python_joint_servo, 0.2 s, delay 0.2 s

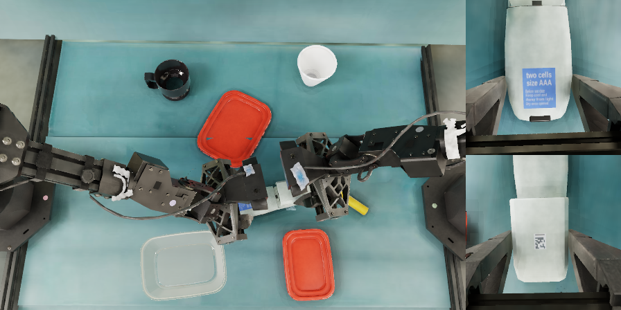R joints -9 -2 44 24 25 -41, 22 -108 61, -11 43 -90, 98 21 -2, 44. L joints -4 21 24 34 16 -47, 1 -16 17, 12 -52 -85, -97 -22 0, 52. Camera -144 7 835, 29 1 -96, 2 -100 0
right.servo_j([-0.158, -0.031, 0.771, 0.411, 0.439, -0.714])
right.gripper.move(0.044)
left.servo_j([-0.072, 0.369, 0.425, 0.600, 0.286, -0.827])
left.gripper.move(0.052)

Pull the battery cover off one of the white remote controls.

right.servo_j([-0.171, -0.027, 0.778, 0.380, 0.407, -0.655])
right.gripper.move(0.000)
left.servo_j([-0.072, 0.367, 0.420, 0.588, 0.291, -0.810])
left.gripper.move(0.012)
